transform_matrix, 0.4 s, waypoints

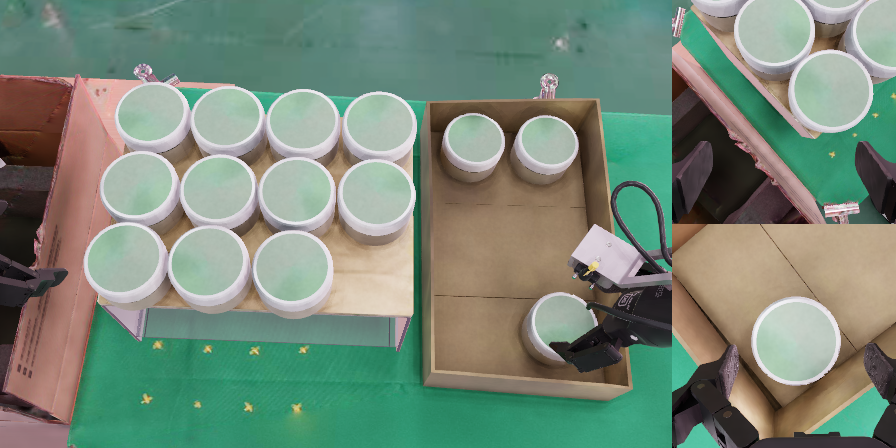R 487 -258 102, 21 28 -94, 80 -61 0, 96. L 487 336 298, 33 -32 -89, -69 -72 0, 96. Camera 235 28 969, 39 1 -92, 4 -100 0
right matrix: 0.568 0.796 0.209 0.487 0.747 -0.605 0.275 -0.258 0.345 0.000 -0.938 0.102; gripper: 0.096
left matrix: 0.643 -0.689 0.334 0.487 -0.610 -0.725 -0.320 0.336 0.463 0.002 -0.886 0.298; gripper: 0.096

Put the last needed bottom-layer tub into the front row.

right matrix: 0.571 0.794 0.206 0.486 0.745 -0.607 0.277 -0.259 0.345 -0.005 -0.939 0.083
left matrix: 0.643 -0.690 0.334 0.487 -0.611 -0.724 -0.319 0.336 0.462 0.001 -0.887 0.298
